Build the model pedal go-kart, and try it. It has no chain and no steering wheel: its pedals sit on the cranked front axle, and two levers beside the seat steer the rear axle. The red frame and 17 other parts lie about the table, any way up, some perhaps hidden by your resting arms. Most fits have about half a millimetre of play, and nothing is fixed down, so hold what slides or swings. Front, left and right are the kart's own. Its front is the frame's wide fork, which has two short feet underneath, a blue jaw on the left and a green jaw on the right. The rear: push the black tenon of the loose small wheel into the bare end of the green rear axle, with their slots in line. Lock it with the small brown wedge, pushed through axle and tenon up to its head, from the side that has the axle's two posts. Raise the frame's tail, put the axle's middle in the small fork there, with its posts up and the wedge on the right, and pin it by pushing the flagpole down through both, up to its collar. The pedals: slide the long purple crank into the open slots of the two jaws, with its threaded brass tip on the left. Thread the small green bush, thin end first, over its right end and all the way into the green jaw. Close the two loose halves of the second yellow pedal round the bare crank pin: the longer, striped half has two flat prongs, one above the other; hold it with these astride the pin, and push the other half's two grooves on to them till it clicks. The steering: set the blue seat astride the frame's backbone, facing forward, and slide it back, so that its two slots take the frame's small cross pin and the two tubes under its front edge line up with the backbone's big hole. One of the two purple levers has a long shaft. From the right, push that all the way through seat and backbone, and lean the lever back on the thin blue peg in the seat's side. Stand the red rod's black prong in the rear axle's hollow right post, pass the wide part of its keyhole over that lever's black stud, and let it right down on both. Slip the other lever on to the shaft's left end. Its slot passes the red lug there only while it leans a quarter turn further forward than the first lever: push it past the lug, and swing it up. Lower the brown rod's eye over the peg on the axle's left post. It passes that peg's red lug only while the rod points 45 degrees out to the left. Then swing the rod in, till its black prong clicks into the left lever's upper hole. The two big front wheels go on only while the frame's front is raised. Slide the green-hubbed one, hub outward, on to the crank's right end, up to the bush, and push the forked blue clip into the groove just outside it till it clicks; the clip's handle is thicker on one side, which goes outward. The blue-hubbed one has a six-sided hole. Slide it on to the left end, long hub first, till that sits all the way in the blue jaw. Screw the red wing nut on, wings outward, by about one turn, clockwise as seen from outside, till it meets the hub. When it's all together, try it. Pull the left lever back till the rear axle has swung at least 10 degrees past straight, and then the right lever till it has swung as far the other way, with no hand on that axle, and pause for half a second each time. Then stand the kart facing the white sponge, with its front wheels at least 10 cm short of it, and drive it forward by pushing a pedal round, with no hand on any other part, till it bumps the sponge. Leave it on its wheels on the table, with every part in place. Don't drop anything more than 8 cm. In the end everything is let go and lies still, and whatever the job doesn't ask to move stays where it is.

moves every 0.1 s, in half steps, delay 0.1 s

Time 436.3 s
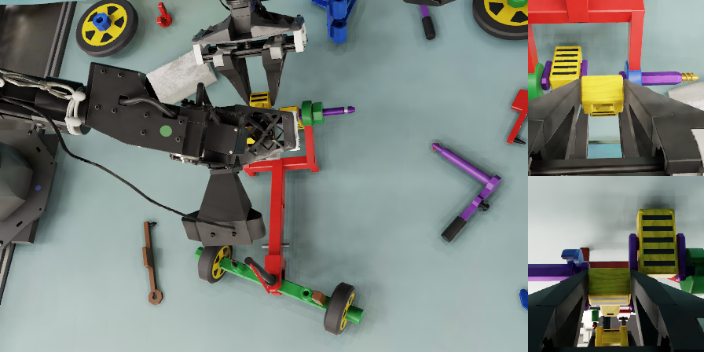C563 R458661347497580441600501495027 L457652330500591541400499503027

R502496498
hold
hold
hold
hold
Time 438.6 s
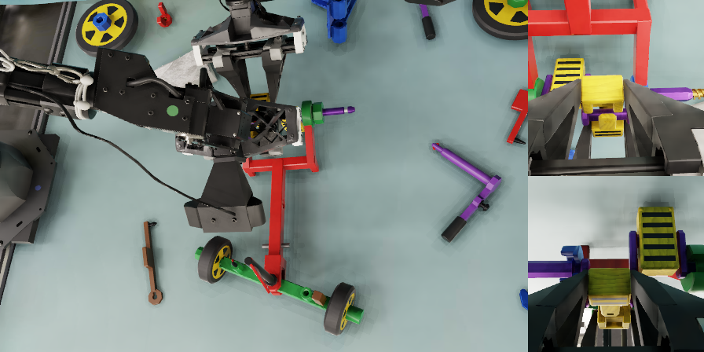C563 R458661346496580441600501495027 L458657332502594533400501505027

L495504514
L495502510
L495502508
L495502506
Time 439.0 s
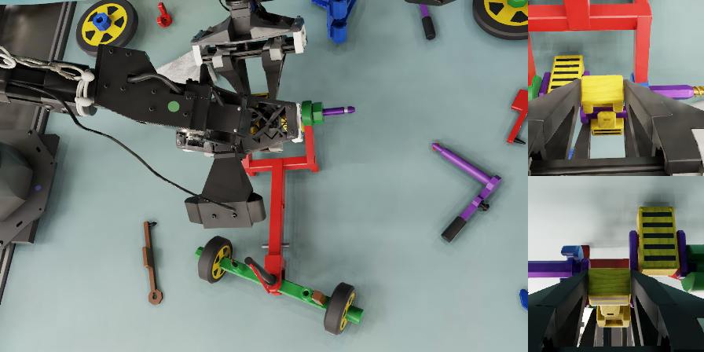C563 R458660346496580441600501495027 L457657333502594533400500505027

L495502506
L495502506
L495502506
L495502506
L495502506
L495502506
L495502506
L495502506
L495502506
L495502506
L495502506
L495502506
L497500506
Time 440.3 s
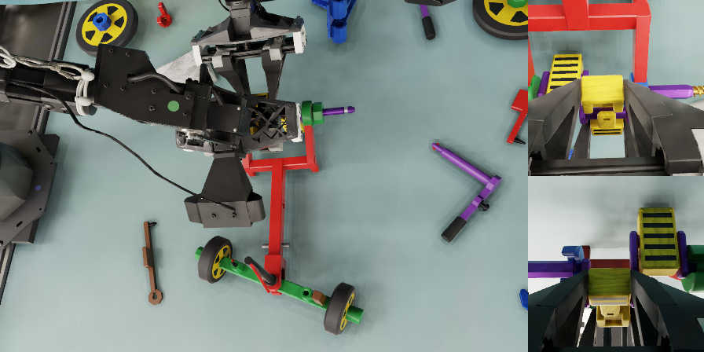C563 R457661346496580441600501495027 L457657333502594533400500505027

hold
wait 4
L498502500
L500502502
L500502504502500502490
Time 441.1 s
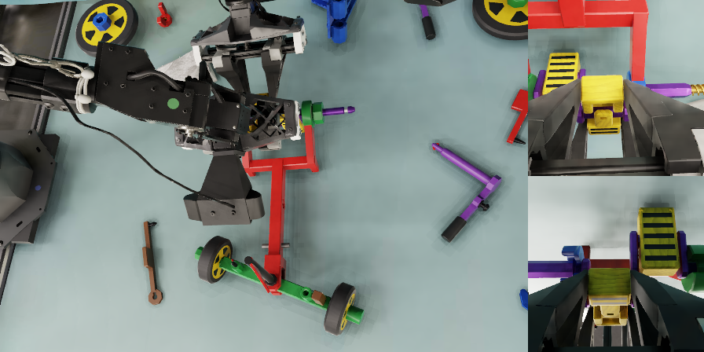C563 R457661346496580441600501495027 L457657334501594533400500504027

L500502504
L500502504
L500502504
L501502506
L501502508
L503502506
